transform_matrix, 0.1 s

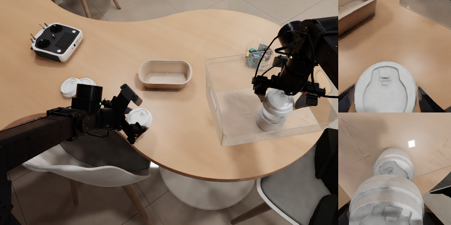R 416 -271 126, 4 -1 -100, -28 -96 0, 82. L 414 131 58, 41 -61 -68, -79 -61 6, 82. Camera 2 2 699, 56 4 -83, 1 -100 -5
right matrix: 0.959 -0.279 0.040 0.416 -0.279 -0.960 -0.009 -0.271 0.041 -0.003 -0.999 0.126; gripper: 0.082
left matrix: 0.449 -0.794 0.410 0.414 -0.517 -0.605 -0.606 0.131 0.729 0.060 -0.682 0.058; gripper: 0.082

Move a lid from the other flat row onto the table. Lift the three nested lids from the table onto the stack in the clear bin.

right matrix: 0.960 -0.279 0.000 0.425 -0.279 -0.960 -0.006 -0.279 0.002 0.005 -1.000 0.111; gripper: 0.066
left matrix: 0.442 -0.794 0.417 0.394 -0.547 -0.607 -0.576 0.110 0.711 0.027 -0.702 0.053; gripper: 0.066
